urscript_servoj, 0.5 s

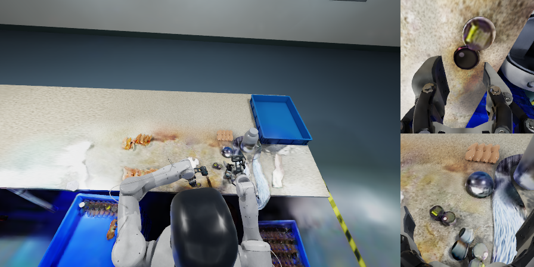R joints -81 -71 89 -118 -71 1 53, 556 -234 386, 95 16 -27, 17 -99 0, 126. L joints 15 -69 -1 -81 13 -11 -69, 450 30 230, 7 -19 -98, -94 -35 0, 45. Camera -54 5 1363, 65 -1 -76, 2 -100 3
servoj([-1.4106, -1.2431, 1.5450, -2.0626, -1.2328, 0.0198, 0.9259]) # right
rq_move(0) # right
servoj([0.2653, -1.2072, -0.0095, -1.4164, 0.2311, -0.1958, -1.2018]) # left
rq_move(165) # left

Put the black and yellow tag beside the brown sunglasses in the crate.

servoj([0.2874, -1.2214, 0.0052, -1.3960, 0.2514, -0.1944, -1.1780]) # left
rq_move(163) # left
